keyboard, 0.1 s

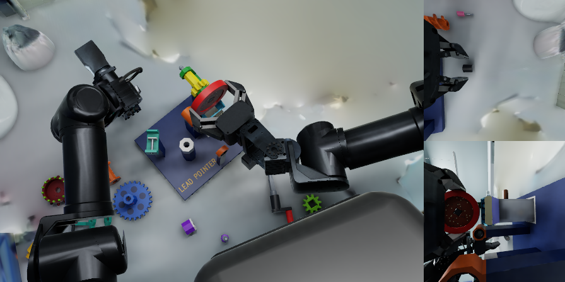R -12 724 291, -64 24 73, -75 -3 -66, 96. L -225 840 313, -18 96 22, 80 1 60, 46. Camera 907, 0 97 25, 100 0 0

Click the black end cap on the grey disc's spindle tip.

R> x25 L> a2 f2 s1
